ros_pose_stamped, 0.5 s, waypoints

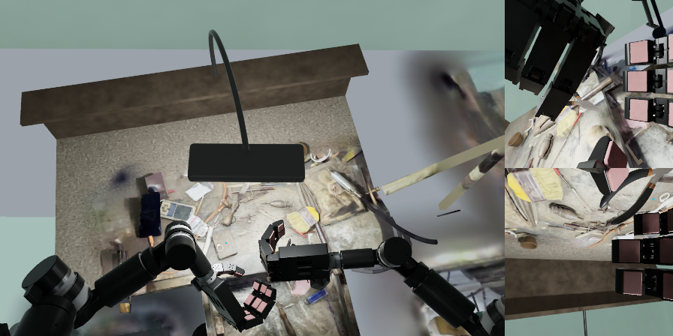R 417 -56 159, 0 46 -89, 51 76 39, 31, tips -27 91 161, -20 143 170, -40 141 125, -37 160 100. L 316 40 131, 31 -6 -95, 45 89 9, 48, tips -23 -99 156, -27 -145 160, -34 -168 137, -34 -185 109. Camera 42 24 1452, 43 1 -90, 1 -100 -1
right_pose: {position: {x: 0.4167, y: -0.0559, z: 0.1585}, orientation: {x: -0.260, y: -0.937, z: -0.226, w: 0.063}}
right_gripper: {position: 0.0312}
right_thumb: {thumb_x: -0.0265, thumb_y: 0.0908, thumb_z: 0.1612}
right_index: {index_x: -0.0198, index_y: 0.1428, index_z: 0.1696}
right_middle: {middle_x: -0.0398, middle_y: 0.1405, middle_z: 0.1255}
right_ring: {ring_x: -0.0370, ring_y: 0.1598, ring_z: 0.1002}
left_pose: {position: {x: 0.3161, y: 0.0398, z: 0.1309}, orientation: {x: 0.237, y: 0.959, z: 0.010, w: 0.158}}
left_gripper: {position: 0.0479}
left_thumb: {thumb_x: -0.0232, thumb_y: -0.0987, thumb_z: 0.1556}
left_index: {index_x: -0.0273, index_y: -0.1453, index_z: 0.1603}
left_middle: {middle_x: -0.0340, middle_y: -0.1679, middle_z: 0.1374}
left_ring: {ring_x: -0.0339, ring_y: -0.1850, ring_z: 0.1092}

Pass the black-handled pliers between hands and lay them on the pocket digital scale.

right_pose: {position: {x: 0.4174, y: -0.0355, z: 0.1635}, orientation: {x: -0.210, y: -0.951, z: -0.219, w: 0.055}}
right_gripper: {position: 0.0300}
right_thumb: {thumb_x: -0.0259, thumb_y: 0.0908, thumb_z: 0.1619}
right_index: {index_x: -0.0205, index_y: 0.1434, index_z: 0.1701}
right_middle: {middle_x: -0.0397, middle_y: 0.1409, middle_z: 0.1258}
right_ring: {ring_x: -0.0371, ring_y: 0.1594, ring_z: 0.0998}
left_pose: {position: {x: 0.3182, y: 0.0260, z: 0.1240}, orientation: {x: 0.237, y: 0.958, z: 0.010, w: 0.158}}
left_gripper: {position: 0.0472}
left_thumb: {thumb_x: -0.0230, thumb_y: -0.0988, thumb_z: 0.1555}
left_index: {index_x: -0.0275, index_y: -0.1450, index_z: 0.1601}
left_middle: {middle_x: -0.0342, middle_y: -0.1676, middle_z: 0.1373}
left_ring: {ring_x: -0.0338, ring_y: -0.1853, ring_z: 0.1094}
